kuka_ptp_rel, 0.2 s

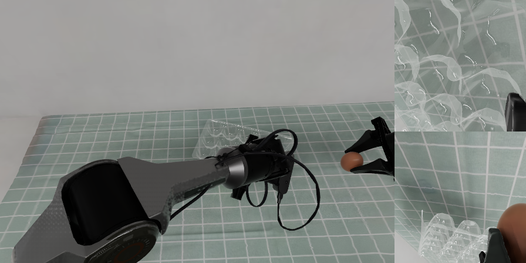R joints -19 100 -61 41 66 48, 326 -290 118, 18 57 -80, -98 6 -18, 42. L joints -54 125 -94 35 56 34, 347 -37 63, 49 9 -87, -84 33 -43, 4. Camera 7 46 581, 67 3 -74, 0 -100 -4

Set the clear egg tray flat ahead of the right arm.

R: GRIP(37.2)
L: PTP_REL {A1 -1.17, A2 2.19, A3 -3.94, A4 -1.95, A5 -2.07, A6 7.95}
L: GRIP(1.9)
